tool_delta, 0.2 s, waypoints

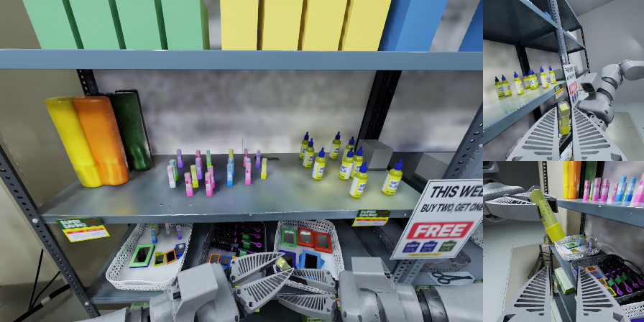R 108 470 276, -87 36 35, 37 0 93, 50. L 82 361 254, 90 5 44, 42 20 -88, 23. Base. Camera 749, 0 45 89, 100 0 0

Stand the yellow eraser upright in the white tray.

R500500500500500500501 L495497499501499501496 B500500500
